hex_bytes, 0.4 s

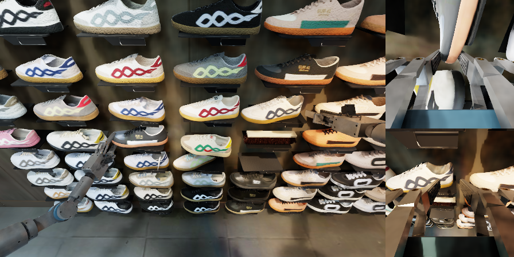R 451 399 542, -3 42 91, 100 -1 4, 46. L -376 627 637, 13 3 99, 15 99 -4, 37. Base. Camera 810, 0 66 75, 100 0 0

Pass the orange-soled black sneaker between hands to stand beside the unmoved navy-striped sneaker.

8008008008008008007DA7F182B82980880580EFFF800800800
